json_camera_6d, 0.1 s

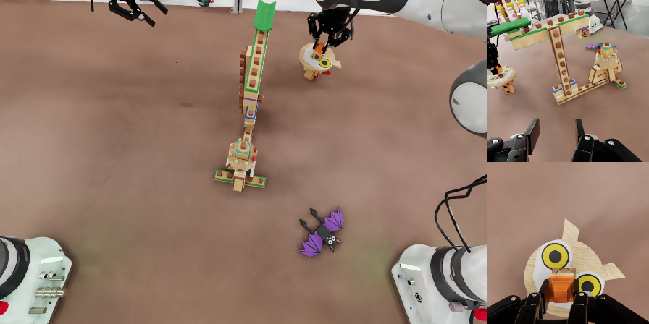R 250 -373 858, -4 37 93, 84 51 -17, 31. L -227 -385 696, 73 59 36, -57 80 -16, 46. Camera 790, 3 -37 -93
{"right": {"position": [0.250, -0.373, 0.858], "rotation": [0.538, -0.773, 0.336, 0.842, 0.514, -0.165], "gripper": 0.031}, "left": {"position": [-0.227, -0.385, 0.696], "rotation": [0.383, 0.086, -0.920, -0.571, 0.804, -0.163], "gripper": 0.046}}

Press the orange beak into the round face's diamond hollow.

{"right": {"position": [0.251, -0.372, 0.858], "rotation": [0.539, -0.774, 0.332, 0.841, 0.515, -0.166], "gripper": 0.000}, "left": {"position": [-0.227, -0.385, 0.696], "rotation": [0.383, 0.086, -0.920, -0.571, 0.805, -0.163], "gripper": 0.046}}
